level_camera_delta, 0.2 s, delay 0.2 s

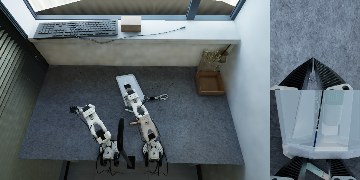R -23 902 392, 3 100 -1, 92 -2 40, 21. L -255 848 324, -11 97 21, 0 -21 98, 0. Camera 927, -2 88 48, 100 2 0

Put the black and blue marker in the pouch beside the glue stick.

R505485485501493501501 L497493503500500500500
